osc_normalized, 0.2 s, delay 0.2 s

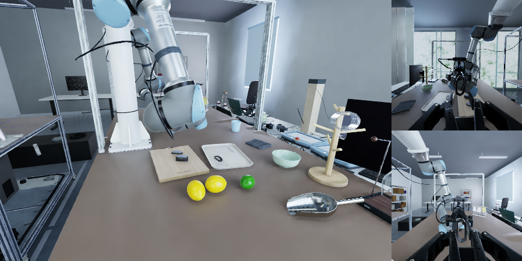R 345 -31 309, 2 100 0, 100 -2 -1, 30. L 345 16 278, 1 -100 -1, -100 -1 4, 46. Camera 49 -1247 464, 29 91 -31, 95 -31 0

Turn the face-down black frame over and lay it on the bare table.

[0.000, 0.000, 0.000, 0.000, 0.000, 0.000, 1.00, 0.003, -0.020, 0.000, 0.001, 0.003, -0.002, -0.05]
